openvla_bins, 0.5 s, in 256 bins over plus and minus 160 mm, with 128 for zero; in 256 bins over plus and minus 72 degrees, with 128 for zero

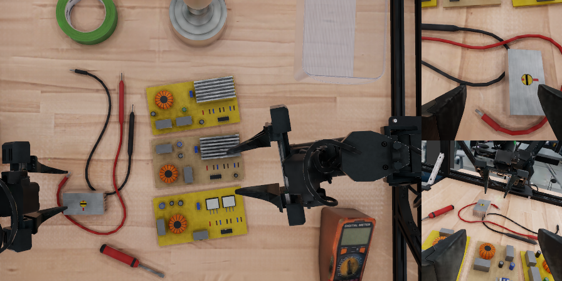R 44 48 525, -97 16 21, -19 -97 -15, 62. L -282 92 623, 62 1 79, 1 100 -2, 62. Camera 704, 4 -3 -100

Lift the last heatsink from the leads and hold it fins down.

129 139 119 128 123 127 201 107 144 125 127 127 131 200
